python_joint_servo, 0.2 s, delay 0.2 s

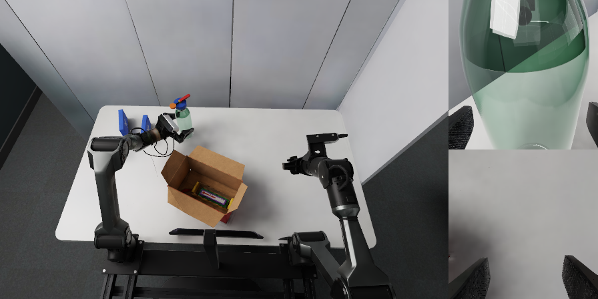R joints 4 52 -51 0 61 0, 228 -291 263, 55 3 -83, 7 -100 1, 59. L joints 0 132 -68 60 -57 -28, 508 147 92, 64 -72 -27, -75 -67 -1, 93. Camera -158 -40 978, 51 1 -86, 2 -100 0
right.servo_j([0.078, 0.908, -0.891, -0.005, 1.058, 0.005])
right.gripper.move(0.059)
left.servo_j([0.005, 2.297, -1.179, 1.044, -0.997, -0.490])
left.gripper.move(0.093)

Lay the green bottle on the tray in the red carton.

right.gripper.move(0.060)
left.servo_j([0.005, 2.297, -1.180, 1.035, -0.997, -0.491])
